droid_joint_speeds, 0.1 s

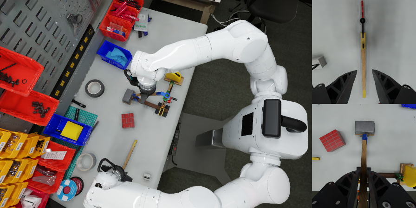R joints 47 -86 -55 -61 -133 54 -73, 510 -69 196, 6 -1 -100, -14 -99 0, 11. L joints -24 -63 57 -41 126 16 80, 556 307 79, -1 -12 -99, 98 -20 2, 28. Camera 406 179 966, 6 -26 -96, -98 -22 0

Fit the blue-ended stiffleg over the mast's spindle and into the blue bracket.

[-0.10, -0.08, 0.00, 0.09, 0.07, 0.00, -0.11, 1.00, 0.00, 0.00, 0.00, 0.00, 0.00, 0.00, 0.00, 0.64]
